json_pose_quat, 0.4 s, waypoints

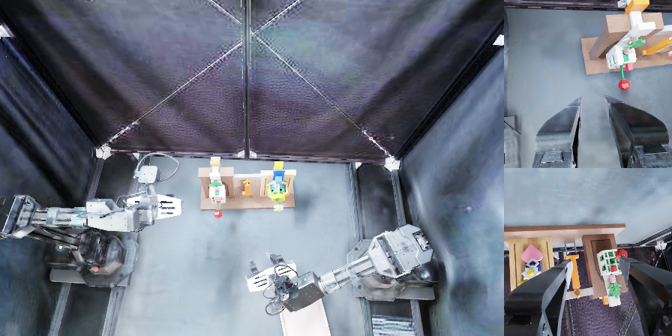R -7 -62 151, 62 35 -70, -37 92 14, 47. L 120 216 301, 57 -15 -81, -2 -99 16, 20. Camera -240 -37 1267, 44 1 -90, 4 -100 1
{"right": {"position": [-0.007, -0.062, 0.151], "rotation": [0.362, -0.152, 0.910, 0.135], "gripper": 0.047}, "left": {"position": [0.120, 0.216, 0.301], "rotation": [0.081, 0.951, 0.013, 0.298], "gripper": 0.020}}

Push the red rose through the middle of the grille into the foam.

{"right": {"position": [-0.004, -0.066, 0.147], "rotation": [0.364, -0.154, 0.910, 0.125], "gripper": 0.048}, "left": {"position": [0.120, 0.216, 0.298], "rotation": [0.078, 0.951, 0.010, 0.298], "gripper": 0.019}}
